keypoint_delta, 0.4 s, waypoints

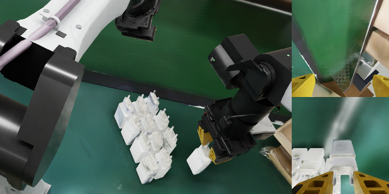R 291 579 325, 0 100 0, 39 0 -92, 21. L 142 471 540, 46 70 54, 4 -63 78, 65. Camera 704, 22 79 57, 96 -27 0

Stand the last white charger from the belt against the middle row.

R475515503507501479490501518 L499500501502497503501503496
